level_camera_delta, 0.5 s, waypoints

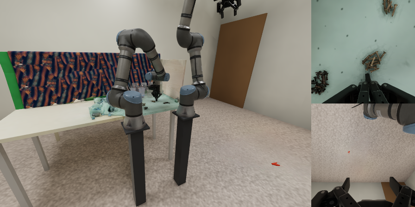R 511 -270 1033, 39 88 28, -52 -5 85, 88. L 10 429 1286, 1 100 0, -81 1 59, 0. Camera 445, 0 34 94, 100 0 0

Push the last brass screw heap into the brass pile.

R500500500500500500500 L477501495500486500501
